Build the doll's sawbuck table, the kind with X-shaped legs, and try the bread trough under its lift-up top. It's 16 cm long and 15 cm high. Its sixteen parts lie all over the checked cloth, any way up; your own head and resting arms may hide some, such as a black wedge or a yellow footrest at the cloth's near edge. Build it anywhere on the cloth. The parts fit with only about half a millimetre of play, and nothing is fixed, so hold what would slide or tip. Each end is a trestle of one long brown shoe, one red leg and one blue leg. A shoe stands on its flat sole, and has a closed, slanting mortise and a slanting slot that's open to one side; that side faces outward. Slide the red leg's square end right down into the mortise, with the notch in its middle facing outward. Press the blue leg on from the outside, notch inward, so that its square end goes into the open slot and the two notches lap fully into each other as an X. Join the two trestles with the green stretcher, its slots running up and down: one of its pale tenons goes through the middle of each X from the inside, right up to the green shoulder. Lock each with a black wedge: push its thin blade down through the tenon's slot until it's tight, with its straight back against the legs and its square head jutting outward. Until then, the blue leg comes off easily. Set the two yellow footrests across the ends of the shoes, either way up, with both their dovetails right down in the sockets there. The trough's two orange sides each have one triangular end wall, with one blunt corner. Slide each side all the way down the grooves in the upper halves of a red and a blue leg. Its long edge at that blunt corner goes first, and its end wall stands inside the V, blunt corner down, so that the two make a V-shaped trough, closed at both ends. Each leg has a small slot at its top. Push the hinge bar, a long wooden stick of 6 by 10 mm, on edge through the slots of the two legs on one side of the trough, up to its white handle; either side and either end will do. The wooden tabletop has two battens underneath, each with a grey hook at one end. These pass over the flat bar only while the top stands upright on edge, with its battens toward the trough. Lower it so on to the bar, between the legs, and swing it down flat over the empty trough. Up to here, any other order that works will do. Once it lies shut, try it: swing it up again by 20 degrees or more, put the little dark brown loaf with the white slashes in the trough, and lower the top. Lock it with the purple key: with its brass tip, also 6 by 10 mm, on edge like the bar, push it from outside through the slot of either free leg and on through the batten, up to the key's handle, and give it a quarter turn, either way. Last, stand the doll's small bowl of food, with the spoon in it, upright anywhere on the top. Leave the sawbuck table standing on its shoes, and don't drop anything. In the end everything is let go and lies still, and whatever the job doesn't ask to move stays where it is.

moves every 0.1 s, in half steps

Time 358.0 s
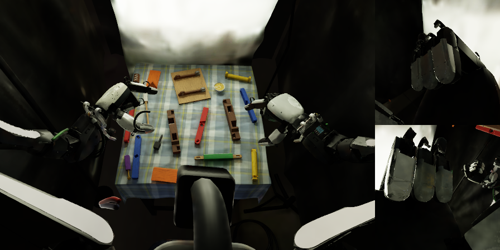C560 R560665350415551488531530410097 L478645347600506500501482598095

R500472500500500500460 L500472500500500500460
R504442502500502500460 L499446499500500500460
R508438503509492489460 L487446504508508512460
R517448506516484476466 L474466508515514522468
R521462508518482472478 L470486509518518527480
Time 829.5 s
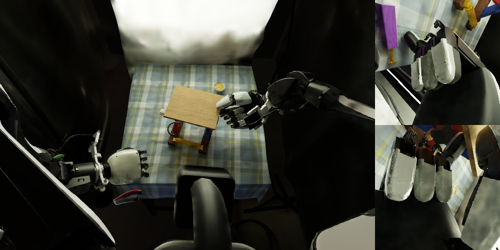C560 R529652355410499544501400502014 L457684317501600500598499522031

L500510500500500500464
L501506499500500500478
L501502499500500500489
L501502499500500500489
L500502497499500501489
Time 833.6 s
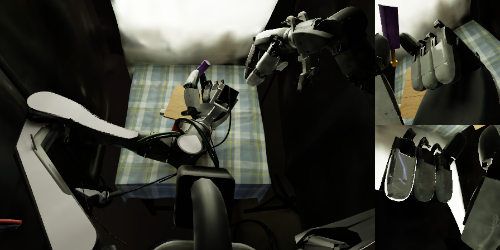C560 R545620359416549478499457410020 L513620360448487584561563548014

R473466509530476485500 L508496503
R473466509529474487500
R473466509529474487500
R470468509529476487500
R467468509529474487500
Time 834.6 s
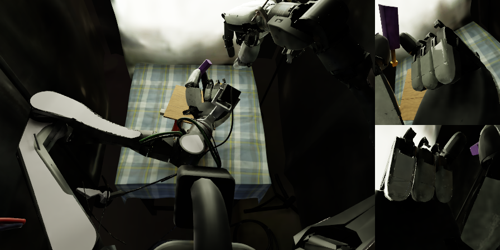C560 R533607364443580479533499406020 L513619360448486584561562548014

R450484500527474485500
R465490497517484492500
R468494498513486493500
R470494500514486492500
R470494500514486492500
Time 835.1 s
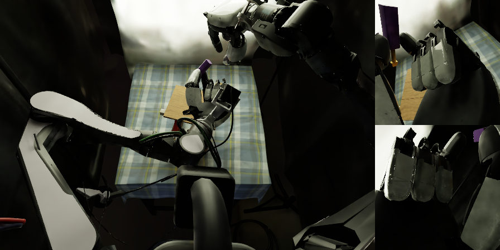C560 R526605364452586484546509412020 L513619360448486584561562548014

R472496496513488493500
R476500498510492496500
R480502497507492496500
R480504497507492496500
R480504497507494496500
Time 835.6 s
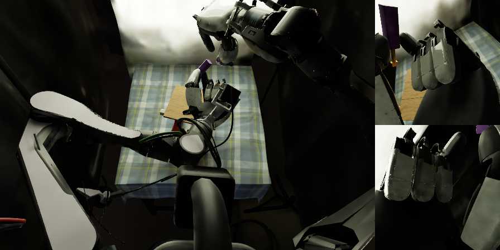C560 R521605365457589488551514415020 L513619360448486584561562548014

R483504497506494497500
R489502497
R493502498
R496500498
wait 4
R496512498501502501506
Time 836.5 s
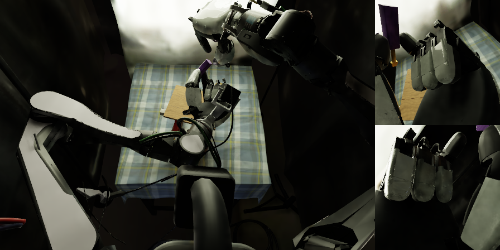C560 R519605365457590490553515417021 L513619360448486584561562548014

R493522498500502503506
R494526497499500501506
R496524498500502500505
R497520500501502501505
R496518498500500500505
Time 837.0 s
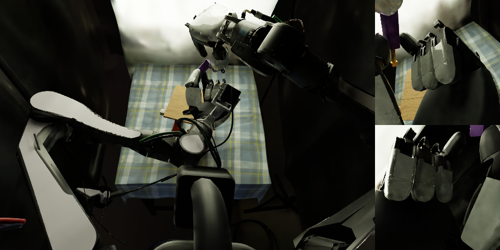C560 R517610364456589491552517416022 L513619360448486584561562548014

R497516497
R499514499
R496514498501500501500
R499510499
R501508499
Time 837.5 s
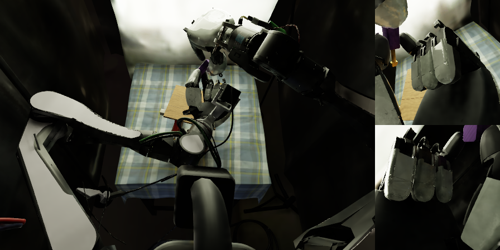C560 R516612364456589491552517417023 L513619360448486584561562548014

hold
hold
hold
hold
R501500501499502501475
R500500500500502500475
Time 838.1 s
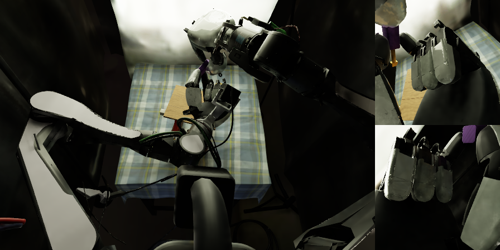C560 R516613364455589491552517416015 L513619360448486584561562548014

R501500501500500500487
R500500500500500500490
R501500501500500500490
R501500501499500499490
hold
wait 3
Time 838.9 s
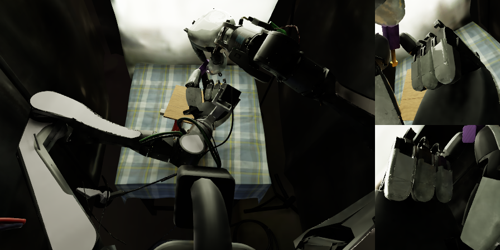C560 R517613364455589491552517416014 L513619360448486584562562548014

R503500500500500500514
R503500500500500500511
R501500501500500500508
R500500500500500500505
R500500500500500500505
R500500500500500500505
R503502503
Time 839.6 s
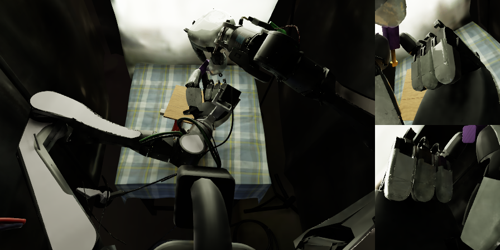C560 R517613364456589491552517416016 L513620360448487584562562548014

R505506506501502499500
R505504506
R503502503
hold
hold
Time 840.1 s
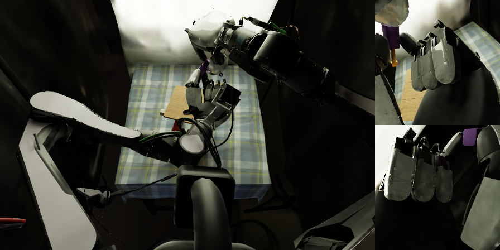C560 R517613365456589491552517416017 L513619360448486584562562548014

R501502501499500501482
R503504503499500501482
R503502503501500501488
R503502503500502500488
R503502500500502500488
